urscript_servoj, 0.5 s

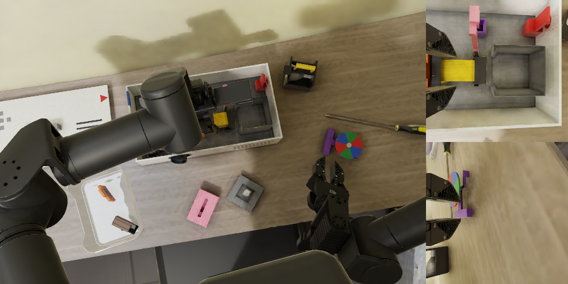R joints 122 -126 -40 -128 116 59 102, 257 -265 54, 61 -35 -71, 50 87 0, 24. L joints -69 24 -87 -102 24 71 -42, 412 3 73, 0 -23 -97, -100 0 0, 44. Camera 202 34 990, 16 -3 -99, -16 -99 0
servoj([2.1311, -2.1999, -0.6936, -2.2287, 2.0171, 1.0241, 1.7889]) # right
rq_move(198) # right
servoj([-1.1971, 0.4240, -1.5169, -1.7878, 0.4144, 1.2414, -0.7407]) # left
rq_move(152) # left

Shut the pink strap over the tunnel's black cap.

rq_move(200) # right
servoj([-1.3416, 0.4578, -1.4499, -1.8776, 0.4638, 1.3156, -0.8366]) # left
rq_move(255) # left
